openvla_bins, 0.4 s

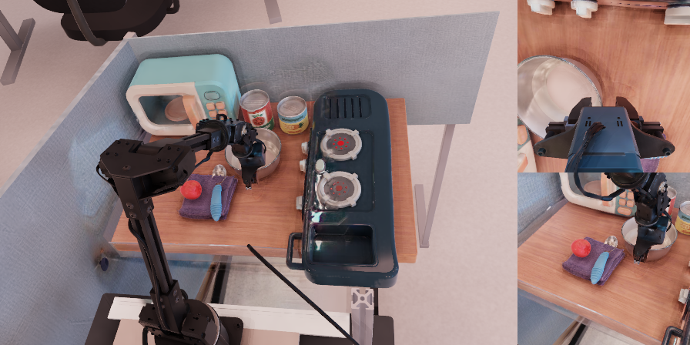R -13 -1 904, 18 44 88, -1 90 -44, 28. Camera 740, -18 -61 -77

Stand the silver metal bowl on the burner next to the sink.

129 130 129 127 128 128 0
